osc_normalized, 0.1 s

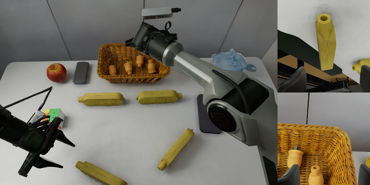R 543 -46 215, 73 -13 -67, -1 -98 17, 48. L 171 218 120, -19 -60 -78, 90 -42 10, 56. Camera 9 3 687, 55 0 -83, 0 -100 0

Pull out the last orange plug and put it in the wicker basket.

done
